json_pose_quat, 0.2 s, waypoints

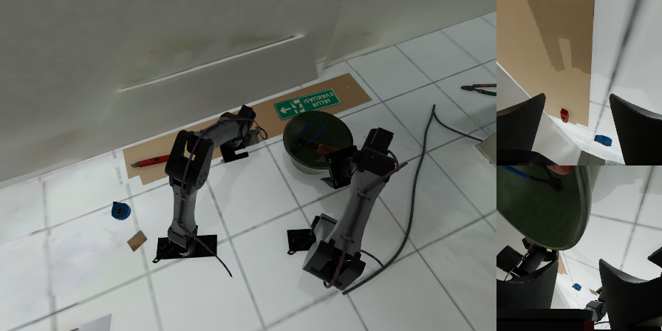R 179 -237 208, 48 14 -86, -84 -21 -50, 56. L 371 108 44, 27 24 -93, -90 -27 -33, 87. Camera -173 11 945, 46 -1 -89, -6 -100 -2
{"right": {"position": [0.179, -0.237, 0.208], "rotation": [0.211, -0.763, 0.591, -0.154], "gripper": 0.056}, "left": {"position": [0.371, 0.108, 0.044], "rotation": [0.178, -0.796, 0.577, -0.040], "gripper": 0.087}}

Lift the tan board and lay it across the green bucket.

{"left": {"position": [0.374, 0.111, 0.031], "rotation": [0.177, -0.797, 0.577, -0.036]}}
